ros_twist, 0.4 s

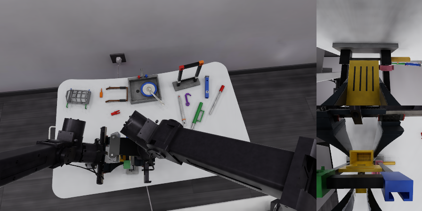R 237 38 107, 4 35 -94, 99 -11 0, 17. L 242 93 66, -8 -76 -64, 99 -11 0, 40. Camera 135 -7 743, 37 -5 -93, -13 -99 0

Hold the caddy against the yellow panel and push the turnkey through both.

right_twist: {linear: {x: 0.000, y: 0.004, z: 0.001}, angular: {x: -0.04, y: 0.02, z: 0.00}}
right_gripper: {position: 0.000}
left_twist: {linear: {x: 0.000, y: 0.000, z: 0.000}, angular: {x: 0.00, y: 0.00, z: 0.00}}
left_gripper: {position: 0.000}
